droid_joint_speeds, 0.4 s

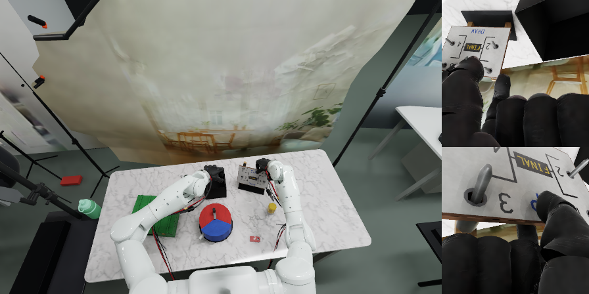R joints -53 -64 77 -71 -46 6 50, 614 -263 195, 10 69 -72, -87 41 27, 20, tips 7 -122 197, 4 -154 196, -9 -122 125, 3 -126 100, 12 -120 79. L joints 17 -58 -12 -94 3 30 -25, 532 -43 290, -13 -64 -75, 98 3 -19, 27, tips -21 125 217, -17 156 199, -22 124 120, -8 125 110, 5 126 101. Camera -46 -7 1296, 62 -4 -78, -10 -99 -3

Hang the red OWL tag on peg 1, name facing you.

[0.08, 0.01, 0.00, 0.01, 0.01, 0.01, 0.08, 0.76, 0.000, 0.000, 0.000, 0.000, 0.000, 0.000, 0.000, 0.000, 0.000, 0.000, 0.000, 0.000, 0.000, 0.000, 0.000, 0.09, 0.21, 0.08, -0.22, 0.18, -0.24, 0.19, 0.61, -0.008, -0.010, 0.003, -0.005, 0.008, 0.004, 0.000, 0.000, 0.000, 0.000, 0.000, 0.000, 0.000, 0.000, 0.000]
